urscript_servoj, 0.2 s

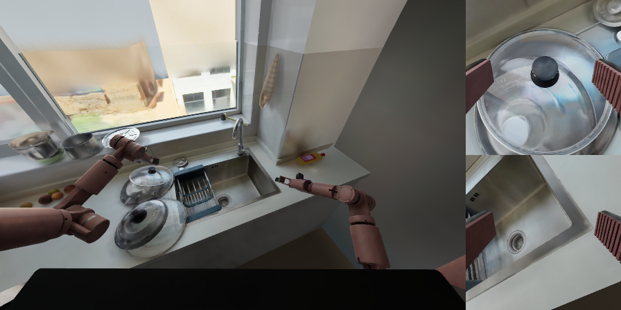R joints -92 101 114 -109 29 64 0, 572 -248 123, 68 32 -66, -4 -88 -48, 81. L joints -120 -86 98 -77 5 77 -20, 693 479 145, 53 17 -83, 0 -98 -19, 81. Torso joints 242. Base. Camera 55 2 761, 75 1 -66, 0 -100 0
servoj([-1.6097, 1.7671, 1.9820, -1.9001, 0.5063, 1.1234, -0.0031]) # right
rq_move(0) # right
servoj([-2.0968, -1.4930, 1.7103, -1.3502, 0.0827, 1.3513, -0.3475]) # left
rq_move(0) # left
set_torso([0.242])
set_base([0.000, 0.000, 0.0000])

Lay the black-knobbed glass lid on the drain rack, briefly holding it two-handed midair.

servoj([-1.6097, 1.7671, 1.9818, -1.9053, 0.5057, 1.1337, -0.0031]) # right
servoj([-2.0971, -1.4928, 1.7103, -1.3539, 0.0821, 1.3579, -0.3475]) # left
set_torso([0.237])
set_base([0.000, 0.000, 0.0003])
